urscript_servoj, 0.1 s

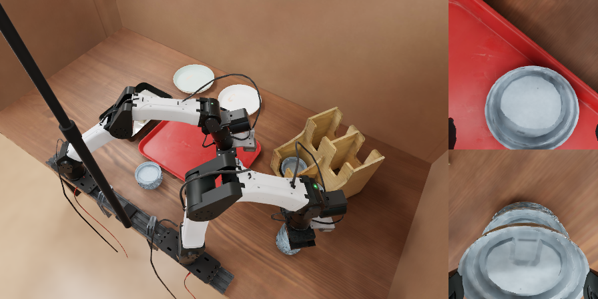R joints -47 100 68 -56 0 0, 217 -482 86, 4 -3 -100, -74 -68 -1, 80. L joints -52 144 132 -62 0 1, 344 -181 73, 17 -21 -96, -79 -62 0, 95. Camera -165 -501 965, 48 33 -81, 57 -82 0
servoj([-0.8202, 1.7440, 1.1919, -0.9700, -0.0043, -0.0020]) # right
rq_move(41) # right
servoj([-0.9074, 2.5197, 2.3025, -1.0876, -0.0007, 0.0185]) # left
rq_move(2) # left

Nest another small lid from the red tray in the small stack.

servoj([-0.8231, 1.8314, 1.1959, -0.9556, -0.0049, -0.0045]) # right
rq_move(50) # right
servoj([-0.9122, 2.5754, 2.2569, -1.0417, 0.0129, 0.0167]) # left
rq_move(0) # left
